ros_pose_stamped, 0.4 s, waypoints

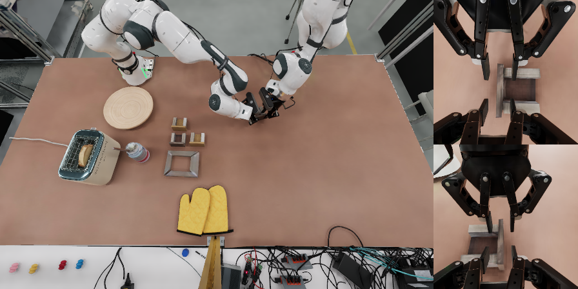R 326 245 54, -19 68 -71, 96 27 0, 38. L 312 298 53, 8 -25 -97, -96 -29 0, 37. Camera 828 28 931, -35 -1 -94, 0 100 -1
right_pose: {position: {x: 0.3264, y: 0.2454, z: 0.0538}, orientation: {x: -0.557, y: -0.738, z: -0.231, w: 0.302}}
right_gripper: {position: 0.0383}
left_pose: {position: {x: 0.3121, y: 0.2984, z: 0.0526}, orientation: {x: 0.795, y: -0.593, z: 0.105, w: 0.076}}
left_gripper: {position: 0.0372}

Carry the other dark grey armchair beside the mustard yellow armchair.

right_pose: {position: {x: 0.3263, y: 0.2448, z: 0.0551}, orientation: {x: -0.554, y: -0.740, z: -0.230, w: 0.303}}
right_gripper: {position: 0.0003}
left_pose: {position: {x: 0.3123, y: 0.2985, z: 0.0517}, orientation: {x: 0.792, y: -0.596, z: 0.105, w: 0.076}}
left_gripper: {position: 0.0000}
